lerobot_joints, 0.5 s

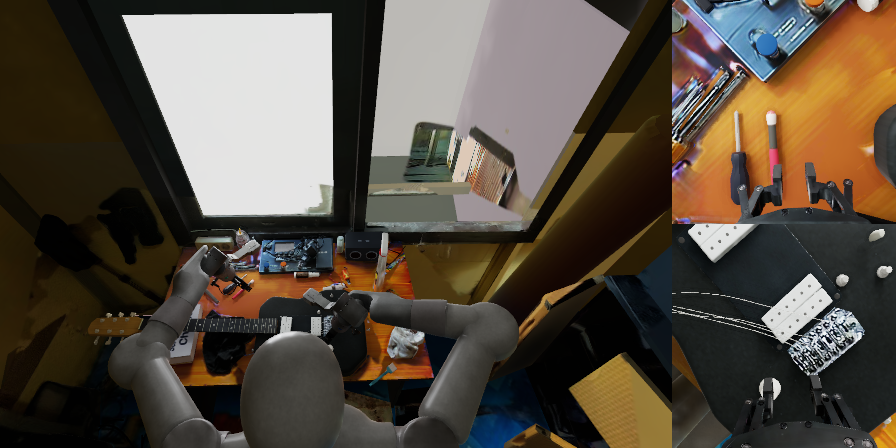R joints 100 38 -110 -110 126 51 -32, 386 -43 95, 18 22 -96, 78 -62 1, 34. L joints -82 38 89 -56 -43 54 -42, 607 286 79, 31 -16 -94, -64 -76 -8, 22. Camera -115 -46 1165, 69 -2 -73, -3 -100 0
{"right_j1.pos": 100.2, "right_j2.pos": 37.6, "right_j3.pos": -109.8, "right_j4.pos": -110.1, "right_j5.pos": 125.6, "right_j6.pos": 51.4, "right_j7.pos": -32.3, "right_grip.pos": 49, "left_j1.pos": -82.4, "left_j2.pos": 37.8, "left_j3.pos": 88.6, "left_j4.pos": -55.5, "left_j5.pos": -43.2, "left_j6.pos": 53.8, "left_j7.pos": -42.3, "left_grip.pos": 31}

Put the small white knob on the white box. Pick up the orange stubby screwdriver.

{"right_j1.pos": 98.7, "right_j2.pos": 36.1, "right_j3.pos": -109.2, "right_j4.pos": -94.4, "right_j5.pos": 123.8, "right_j6.pos": 46.2, "right_j7.pos": -30.4, "right_grip.pos": 49, "left_j1.pos": -84.2, "left_j2.pos": 43.4, "left_j3.pos": 86.8, "left_j4.pos": -86.0, "left_j5.pos": -72.4, "left_j6.pos": 68.2, "left_j7.pos": -11.5, "left_grip.pos": 40}
